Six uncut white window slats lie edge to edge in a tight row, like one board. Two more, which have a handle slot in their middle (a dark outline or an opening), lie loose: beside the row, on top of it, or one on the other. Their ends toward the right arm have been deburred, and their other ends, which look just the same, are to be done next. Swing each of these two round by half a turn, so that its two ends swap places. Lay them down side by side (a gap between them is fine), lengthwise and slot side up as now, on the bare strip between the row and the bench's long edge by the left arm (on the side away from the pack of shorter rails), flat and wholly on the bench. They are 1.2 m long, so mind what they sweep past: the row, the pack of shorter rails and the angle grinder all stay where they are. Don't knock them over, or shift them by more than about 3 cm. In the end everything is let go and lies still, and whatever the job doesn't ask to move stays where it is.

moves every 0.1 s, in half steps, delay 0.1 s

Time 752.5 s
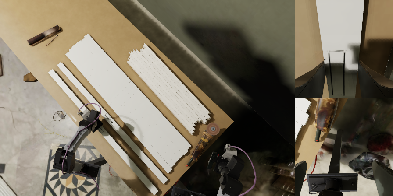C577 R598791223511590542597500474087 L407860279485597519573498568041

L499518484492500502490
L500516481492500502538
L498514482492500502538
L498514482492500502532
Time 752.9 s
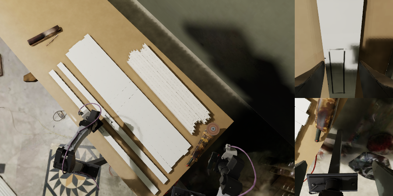C577 R598791223511590542597500474087 L407861279485597519573497568076

L500514481492502502500
L500514481492502502500
L499512484492500502500
L498510489495500503500
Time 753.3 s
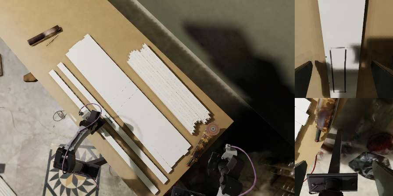C577 R598791223511590542597500474087 L408861278485597518573499568078

L500494500
L504480510
L504450518
L510422531506500499500
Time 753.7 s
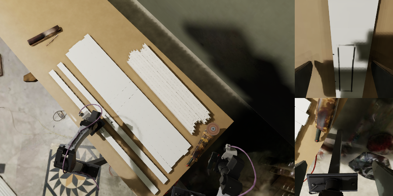C577 R598791223511590542597500474087 L407861275483598512573505568078

L505388523507500493509
L498364508506500487509
L486354499506500482506
L478356499508500479500
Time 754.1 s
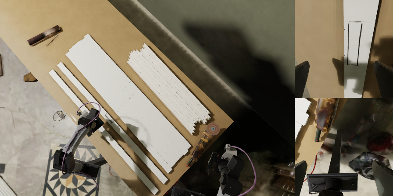C577 R598791223511590542597500474087 L405845272483598505573509568086

L485402507510502482500
L498442513512504485500
L507468515510506489500
L506472513508504490500
